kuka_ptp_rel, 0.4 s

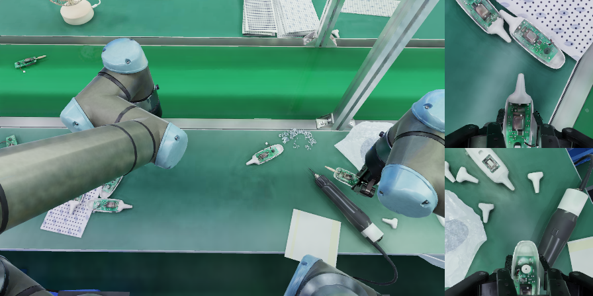R joints 60 -105 142 -127 -90 -90, 327 -332 85, -1 0 -100, -88 48 1, 34. L joints 61 -78 123 -135 -91 40, 467 188 51, 0 0 -100, 93 36 0, 35. Camera 73 2 770, 45 0 -89, 1 -100 0

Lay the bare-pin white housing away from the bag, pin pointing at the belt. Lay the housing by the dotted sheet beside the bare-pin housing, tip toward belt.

R: PTP_REL {A1 21.88, A2 1.35, A3 -0.87, A4 -0.58, A5 -0.18, A6 43.20}
R: GRIP(0.0)
L: PTP_REL {A1 0.34, A2 0.09, A3 -0.21, A4 0.52, A5 -0.20, A6 14.60}
L: GRIP(0.1)
